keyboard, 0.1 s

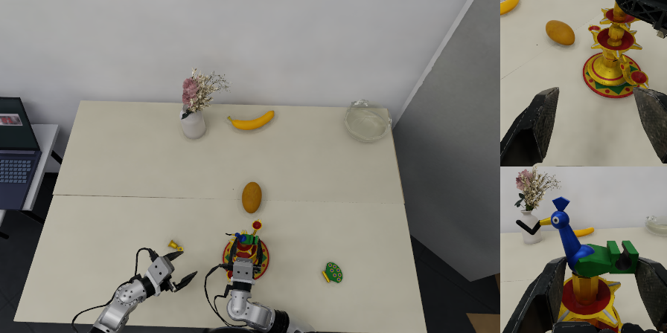R -22 935 253, 13 0 99, 99 0 -13, 52. L -186 951 197, 71 42 56, 62 0 -79, 61. Camera 1107, -1 89 46, 100 2 0

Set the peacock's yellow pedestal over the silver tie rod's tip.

R> f1 s1 z28
